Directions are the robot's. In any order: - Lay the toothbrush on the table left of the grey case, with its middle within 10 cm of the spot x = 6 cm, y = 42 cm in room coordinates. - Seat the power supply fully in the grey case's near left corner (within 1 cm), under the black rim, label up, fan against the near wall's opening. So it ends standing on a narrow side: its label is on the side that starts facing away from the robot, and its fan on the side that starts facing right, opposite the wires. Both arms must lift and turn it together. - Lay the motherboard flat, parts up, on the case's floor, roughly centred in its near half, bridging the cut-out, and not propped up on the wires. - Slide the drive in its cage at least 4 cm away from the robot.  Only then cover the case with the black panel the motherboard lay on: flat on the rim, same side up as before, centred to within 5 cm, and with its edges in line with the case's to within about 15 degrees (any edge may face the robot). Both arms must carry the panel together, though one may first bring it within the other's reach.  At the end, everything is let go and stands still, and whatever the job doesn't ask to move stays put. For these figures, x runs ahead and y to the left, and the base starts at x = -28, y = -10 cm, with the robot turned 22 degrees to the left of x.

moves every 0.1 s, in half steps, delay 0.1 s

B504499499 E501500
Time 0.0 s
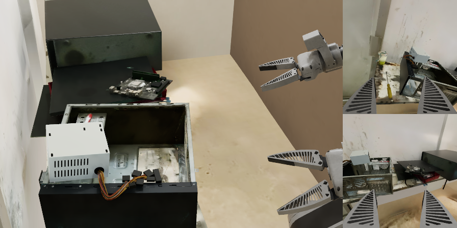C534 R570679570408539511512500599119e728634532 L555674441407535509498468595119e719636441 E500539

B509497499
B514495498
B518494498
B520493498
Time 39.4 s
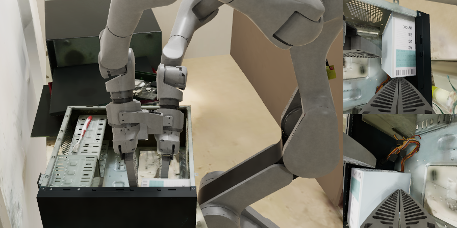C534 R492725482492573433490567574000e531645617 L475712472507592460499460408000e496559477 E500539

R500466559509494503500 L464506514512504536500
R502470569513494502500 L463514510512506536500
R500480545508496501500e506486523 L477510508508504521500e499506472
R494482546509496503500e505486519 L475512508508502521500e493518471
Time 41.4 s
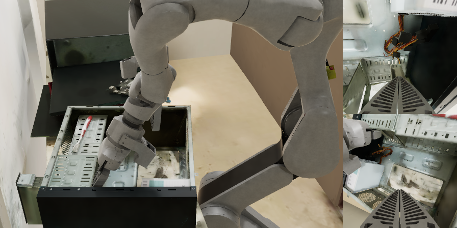C534 R487699526502592460469538587000e524614632 L444719477450584480507480402000e493569461 E500539

R488470539511492502500 L506486499
R489476544511496504500 L519470505503494493500
R496478562514498502500e504438511 L538454510506488487500e531468446
R498484545511500502500e503436508 L520462511505492491500e526482449
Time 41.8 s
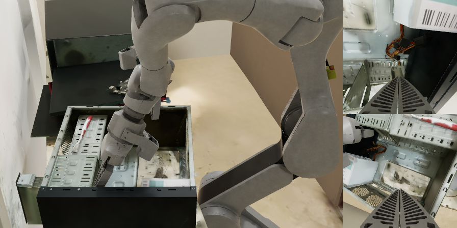C534 R487695534503595468465531588000e522604632 L448716477455587479510482402000e495567456 E500539

R489476540509500505500 L523464506506488489500
R492476550511502504500 L537454512509482482500
R496484549511502504500 L525454514508486486500
R498490557511506504500e521448519 L517456517510484488500
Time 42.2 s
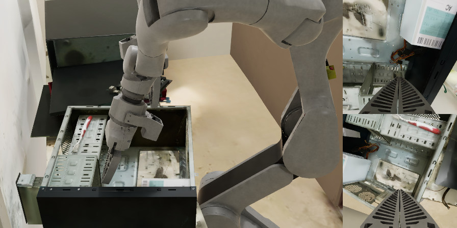C534 R486691544501597476464523591000e524594634 L456708480467593480518486403000e501562447 E500539

R498492571511508506500e531440525 L521454525513478483500
R487484543505506507500 L507470515509486490500
R487492545505510507500 L491478518509484494500
R491502564509514507500e533470525 L489478530512476490500
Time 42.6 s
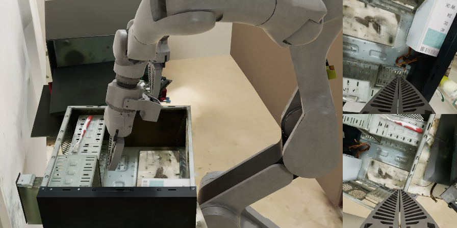C534 R486689555497598482467516593000e529585639 L460700485480597485529492405000e505558443 E500539

R492502550507510505500e524462512 L487486520507484495500e498492513
R487500545505510507500 L485490519507482495500e495494517
R488508563508514509500 L475482533511474494500
R492508548505512505500 L473488521508482497500
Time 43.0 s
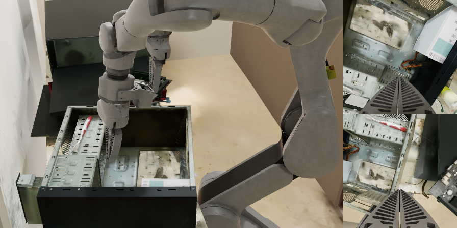C534 R485690566492599487474510596000e534581642 L459697492488599491543497410000e505557444 E500539

R492506548505512505500e527480516 L479494518507480495500
R491508566507516507500e538478520 L475490533511472492500
R489498542503512506500 L477494520508482497500
R490498546501512506500 L479498518508482497500
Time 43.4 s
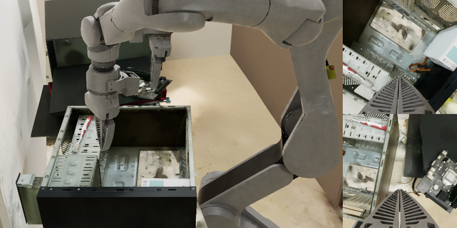C534 R484692576488599492481506598000e539579646 L455694498492600496556501417000e503558446 E500539

R491506568503514506500 L474496535511472494500e487508520
R494504548503512504500e528484511 L475498522508480497500e489502520
R494502548503512504538e526480510 L474500525507482495536
R486500561503514508538 L472498539513474492536
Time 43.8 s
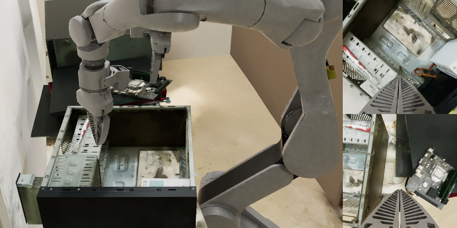C534 R483693587485599494489504599006e547580650 L450693504497600503568504427006e501560449 E500539

R489500544503510506526 L480500524507482495525
R494502548501510504505 L480506524507482495500
R493508566501514504500 L475504543513476492500
R498506547500510502500e528494509 L480506526509482494500
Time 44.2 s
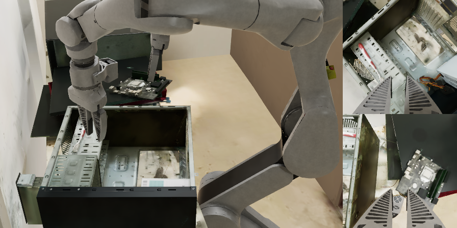C534 R481693595481598497495503600036e552580653 L447693511500600510577506436036e499562451 E500539

R498504549501508504500e530492507 L480508528509482492500
R491502564501512506500 L473504545512474490500
R493500544501510504500 L480506526507482493500
R500504545500508502500 L482510525507482493500
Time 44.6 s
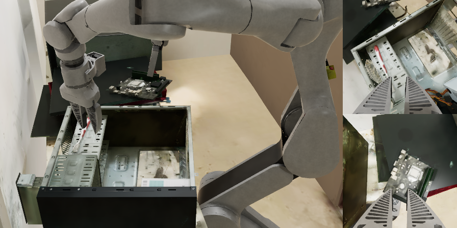C534 R481695607478598499503502600036e560581656 L442693520504598520587506451036e495567455 E500539

R503510564500510502500 L475506545513476492500
R504506548500508502500 L480508528507482495500
R500504535498506502500 L484510523507484493500
R500506538498506502500 L479506534511480492500
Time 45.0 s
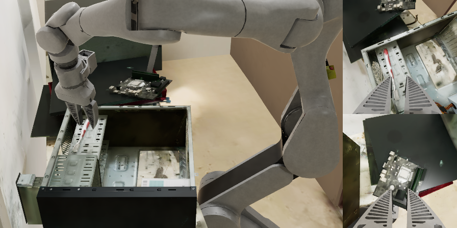C534 R480696616476597500508502600036e566585658 L439693527506596527593504463036e493571458 E500539

R501508540498508500500 L479508530509480492500
R502504522e508500501 L488508514503490495500
R503504516 L490508512504492497500
R499504516500502502500 L491506516504490497500
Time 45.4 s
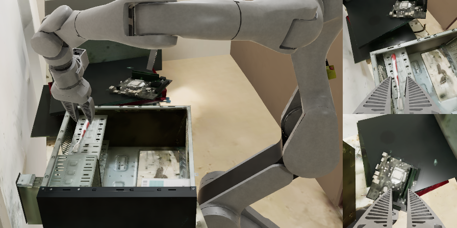C534 R480697622476597500512503599036e570587658 L436694533507594534596502473036e491574460 E500539

R501506518 L490506514504490497500
R502506514500504500500 L490504512504492497500
R502504512 L491504508502494498500
R504504511 L493504505502496498500
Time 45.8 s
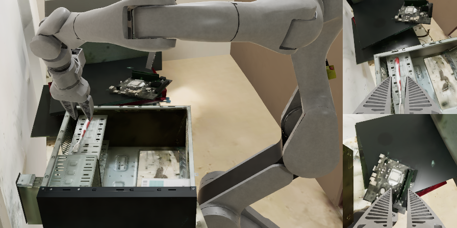C534 R479697624475597500513503599036e571587658 L434694537507593537598501479036e491576462 E500539

R504506510500504498500 L495506507502496498500
R504506510 L495506507502494498500
R503508508 L495506507502494498500
R503508504 L494504503
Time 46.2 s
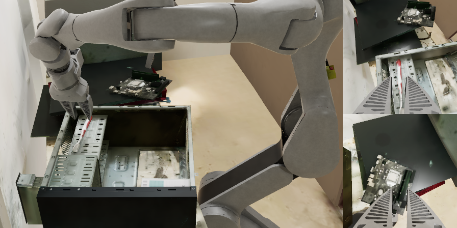C534 R479697626475597501514503599036e571587658 L433695539507592539598500482036e490577463 E500539

R502506502 L496504501
R502504502
hold
hold
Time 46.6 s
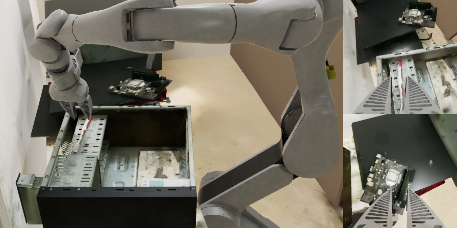C534 R479698626475597501515503599036e571588658 L433696539507592539599499483036e490578463 E500539

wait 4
R500510502498502500500 L500506500
R500518502498504500500 L500512500
R500532502500506500500 L502524502500498500500
R500542502500506500500 L502534502
R500546500500506500500 L505538503500496500500
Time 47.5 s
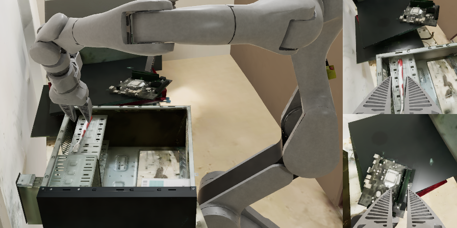C534 R479702627475597501518504598036e570589658 L433699539507592539599499485036e490579464 E500539

R496544501500506500500 L505540503
R492532501 L508530501500496500500
R490520504 L508520501
R492508501502500500463 L506510499500498498465
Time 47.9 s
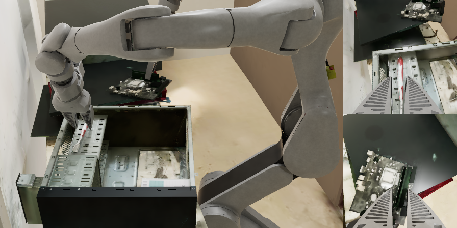C534 R479710627475597502521504598036e568590658 L433705540505592539599500487036e489582464 E500539

R494500501502500500463 L504506499500500498465
R496498501500500500482e500508500 L502502500500500500485
R498498500500500500486e504510501 L502502500500500500488
R502498500500500500486 L502502500500500500488
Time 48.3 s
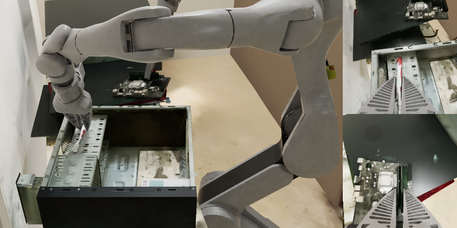C534 R477711627475597502521504598015e566590658 L433706540505592539599500488014e489583464 E500539

R500498502500500500486 L502502500500500500488
R498488500500498500490 L504492497
R494478501500496500490 L503484495
R486448502500490502490 L500460490
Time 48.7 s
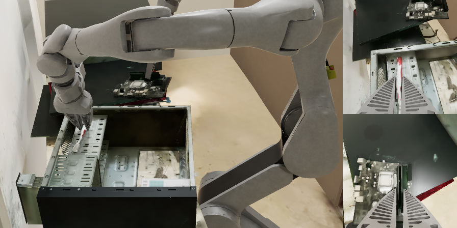C534 R478710627476597502520503598015e567591658 L434705540505592539599500487014e489582463 E500539

R482422503500486502490 L498440486
R478410500498484502490 L496430487e511472472
R478408500498484502490 L496430487e514474473
R484430499498490502490 L496452487
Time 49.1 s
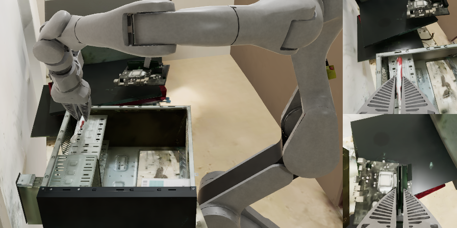C534 R477697628476597500511503599015e567587658 L434694537505592539599500487014e491577460 E500539

R487452498498494502490 L494466491
R491474497 L497482496
R493486495 L498492498
R495492495 L500496500
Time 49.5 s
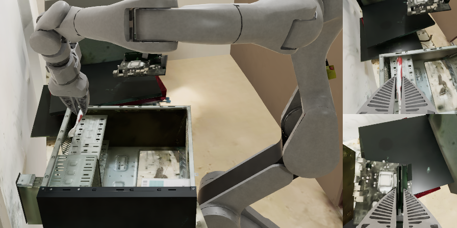C534 R475690629476597499507503600014e567584658 L433689536505592539599499488014e492574458 E500539

R495494495 L500496500
R495494495 L498496500
R495494495 L498496500
R497496496
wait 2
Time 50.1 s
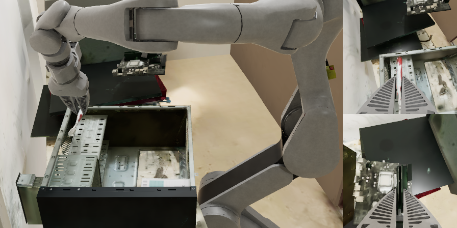C534 R475689628476597498507503600014e567584658 L433689536505592539599500488014e492574458 E500539

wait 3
R499498492500496502490 L503500491498502500490
R498498486500492502490 L505500483498504500490
R493494473502484502490 L510498466494512501490
R494492463502476502490 L514498451492518501490
R499496456502472500490 L519494442492520501490
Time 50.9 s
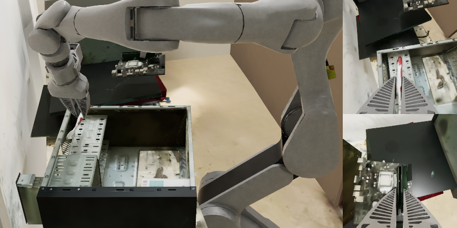C534 R474688625474597497501504600014e567583657 L434689532506593536599500484014e493573456 E500539

R500498453502472500490 L521496435492522501490
R500498462502476500490 L516496449494518501490
R500500464502478500490 L516496449496520503490
R499498460502474502490 L520498440496522503490
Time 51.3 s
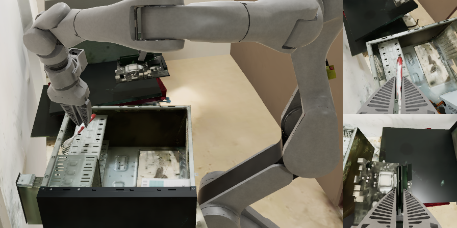C534 R472686614474596492481503598014e562580656 L438689518510595529595499468014e495571451 E500539

R499498460500476502490 L520498442496520503490
R501500457500476500490 L520498442499520504490
R498500454502474500490 L524498437499522504490
R500500455502476500490 L522498441499520504490e523486468
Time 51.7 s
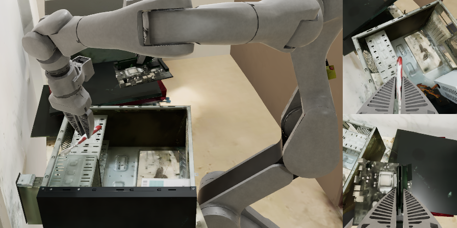C534 R471684605474596487464503593014e558578655 L442689505512596524589500454014e498570444 E500539

R500502455502476500490 L520496442501520506490e526484465
R500500451502474502490 L516490440504522510490
R500502455502476502490e474504490 L515492445506520509490
R499502449500476500490e472506489 L519494444506520509490
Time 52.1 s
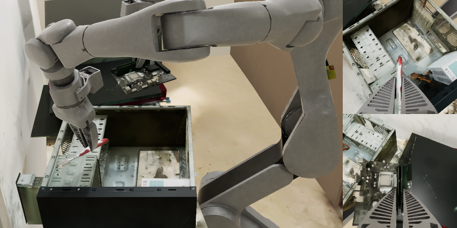C534 R470683595476596483448502585014e552576652 L447689492511597522581504442014e504569436 E500539

R503506445500474500490 L522496437506520509490e539498455
R504506453502478500490 L519494448505518507490e535494466
R501504447500476502490 L512486451506518509490
R495502436500472502490 L519488444506522511490
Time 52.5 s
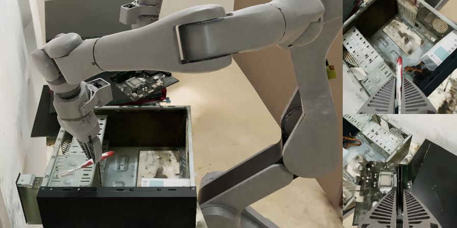C534 R470682584478596480434501576014e546575649 L451689480509597523572510431014e511569427 E500539

R495502438500476502490 L523492447505518507490
R495504438500478502490 L526490449507518505490
R496504430498474502490e461510476 L531490442505522503490e529498479
R497504434498476502490e464512478 L529492444505520503490e522490488
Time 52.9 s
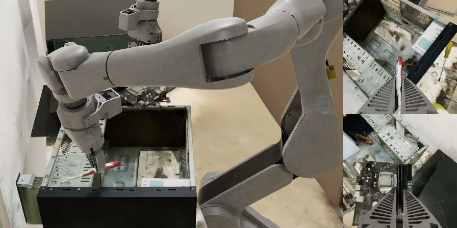C534 R470682573481595477424500565014e540574645 L455687470507597525562515423014e518571420 E500539

R504512438500478500490 L520486452503520504490
R503512433500476500490 L528490451500520500490
R497506425498476500490 L538498447497520496490
R497506425498476500490 L540506449497518494490e497490507
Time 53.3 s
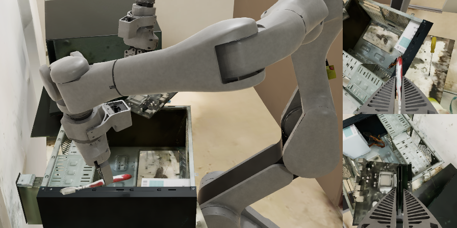C534 R470682558485595473413500549014e532575639 L462686457511597524549515414014e521571418 E500539

R499508425500474502490 L542512448495518493490e490486512
R501508423500474502490e456518457 L534504452495518495490
R501508421498476500490e458522456 L537514457495516493490
R506516428500478498490 L543526456494514489490
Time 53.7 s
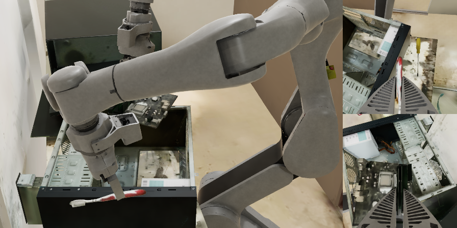C534 R469682542488595470406499533014e524575630 L470688447518597518538510408014e520570419 E500539

R506514428500476498490 L548530457494512489490e480500516
R501506449498484500490 L532520472495508493490e486494513
R503508449498484500490 L519518481495506495490
R503508435500478500490 L527534477495506493490
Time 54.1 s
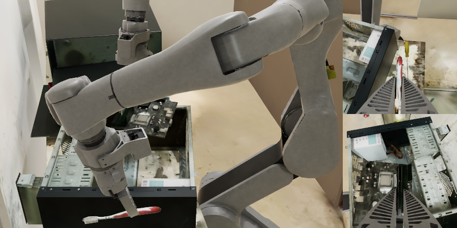C534 R471683532493595468402500521014e518577623 L478693439525596513533504406014e518570421 E500539

R506508418498476500490 L541546469494508491490
R503508447498484500490e480522465 L530530483497506492490
R509526458498488500490e481534473 L528536485497504492490
R515548457500488500490 L532550476497506492490
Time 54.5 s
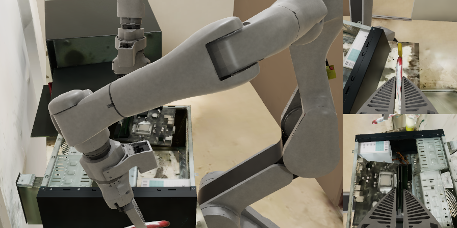C534 R471684519497594467400500507014e513579613 L483700434530595507528499404014e516573421 E500539

R519550454500486498490 L538554475496506490490
R512558463500490500490 L539554479496504489490
R511572480500494500490 L537556478494504491490
R511582490 L538558475494506491490
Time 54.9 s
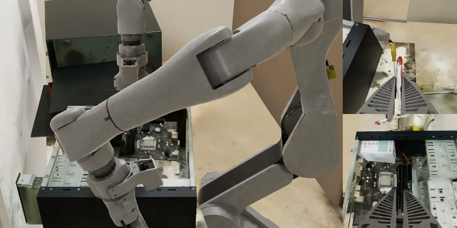C534 R474692512500594467400500500014e510585608 L487709430534594504525495403014e513578422 E500539

R507552493e495546497 L526536487497502494490
R507554495e498548498 L528538487497502492490
R507568495 L530552483497504492490
R508572499 L535556482496504490490
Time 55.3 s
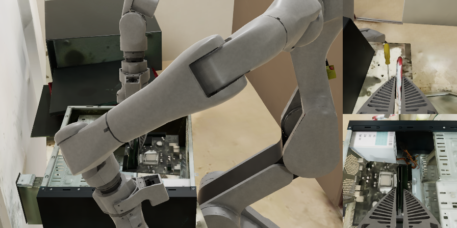C534 R475705511500594467400500499014e509595607 L493719426538593499522490403014e510583424 E500539

R511572494 L532550486496502490490
R509576494 L525546490497502494490
R510570496 L521538492
R507568495e505558493 L514534498
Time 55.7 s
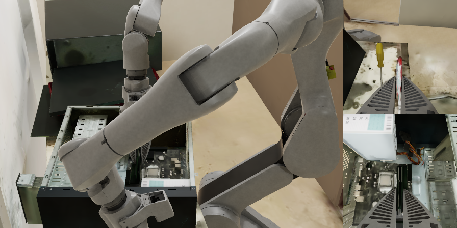C534 R477719510500595467400500499014e509604606 L497728423541591496519487403014e506589427 E500539

R507572493e509564492 L506534501e481522519
R511562494 L506536499e478524524
R510546496 L502534498
R504536497 L504530499
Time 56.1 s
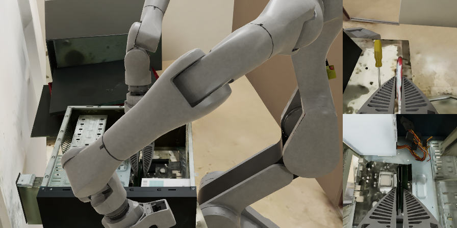C534 R477730510501595467400500500014e510613604 L498735423541591497519488403014e504593429 E500539

R504532499 L506526499
R502522498500498500514 L506514499500500498514
R502512498500498500512 L504506499500500498514
R504506499500498500510 L502502502500500498512
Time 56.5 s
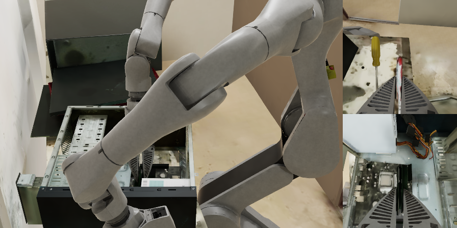C534 R477734510501595467400500500015e510616603 L498739422542591496519487403014e502596431 E500539

R504508501 L505500503
R504508501 L505500505
R504508501 L505500503
R504506501 L504500501
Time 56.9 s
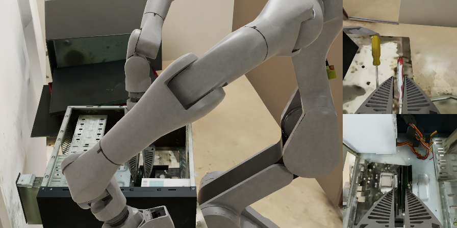C534 R477734509501594467400500499024e510616603 L498739422542591496519487403025e502596432 E500539

R502494500 L502492502
R500484500 L502482502
R498456502 L500458500
R496434503 L496438503
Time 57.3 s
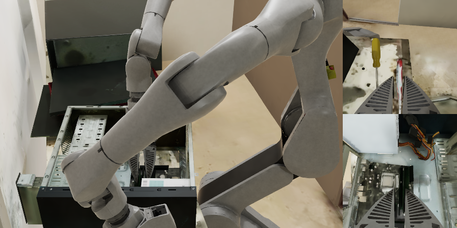C534 R478734509501594467400500498024e510615603 L499737422543590496519486403025e502595431 E500539

R494410501e497460521 L476420514505496505500
R492398503e498456523 L460410525508494509500
R493396507500500500500 L451408533508492513500
R493394507 L445410536509494515500
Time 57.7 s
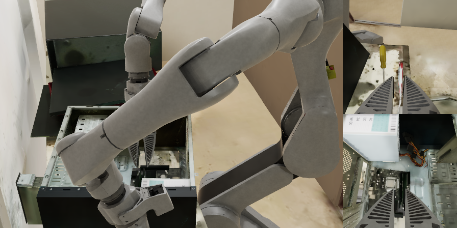C534 R479716509502594467400501498024e509606606 L496721425541591500522489403025e508584426 E500539

R493390505 L441410536507496515500
R493390505498500502500 L445410536505500515500e537452482
R492404503e504462513 L445410536505508515500e534454486
R492418503e503472508 L447412537505512515500
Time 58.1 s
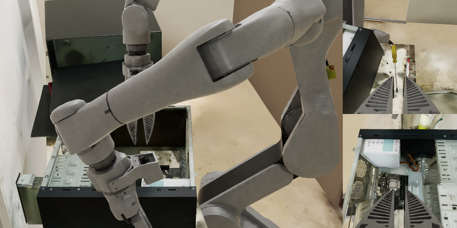C534 R478695509502594465400501497024e509595609 L487704432533594504524495403025e514574423 E500539

R497454507 L462432529504512511500
R497476507 L475456518501510508500
R500484502 L486474511501508504500
R500484500 L489480510501506504500
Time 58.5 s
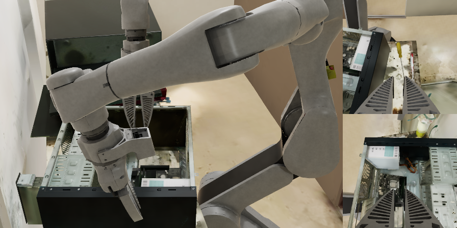C534 R478688509501594466400500497024e510592610 L480693437527596504518499402025e517568423 E500539

R500486502500500498500 L491482508
R500488502 L491484508500502502500
R494492501 L494492503
R494494499 L496492501500504502500
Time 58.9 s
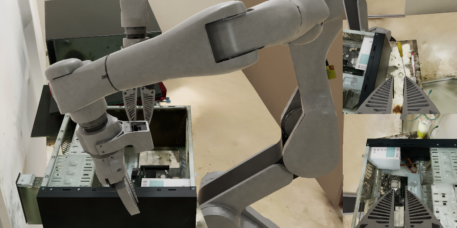C534 R479686509503594466400502497024e510591610 L479689439525597504515500401025e517566423 E500539

R496494499 L494490503
R496494499 L492488503e499486508
R496494499 L493488505500504502500
R498496500 L494492503
